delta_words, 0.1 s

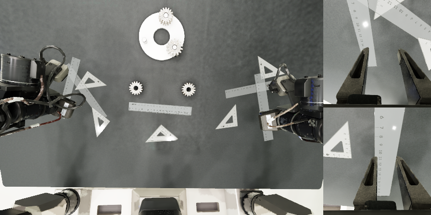R 304 493 -93, 0 100 -2, 97 0 23, 27. L -285 501 -53, 0 100 1, 90 0 -43, 42. Camera 563, -1 99 -16, 100 1 0

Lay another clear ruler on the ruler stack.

R left 1 up 3 away 1 tipaway 1 close 13 L left 27 down 8 away 11 tipnear 1 ccw 5 close 1
